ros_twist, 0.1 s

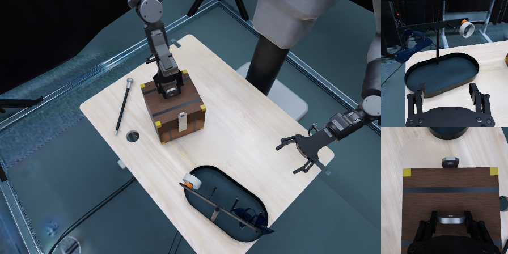R 455 -63 175, 16 47 -87, 94 -34 -1, 44. L 361 338 186, 93 -24 -29, -24 -97 1, 72. Camera 731 332 879, -30 -33 -90, -74 67 0

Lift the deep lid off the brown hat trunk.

right_twist: {linear: {x: 0.001, y: 0.000, z: 0.124}, angular: {x: 0.00, y: 0.00, z: 0.00}}
right_gripper: {position: 0.000}
left_twist: {linear: {x: 0.000, y: 0.000, z: 0.000}, angular: {x: 0.00, y: 0.00, z: 0.00}}
left_gripper: {position: 0.072}
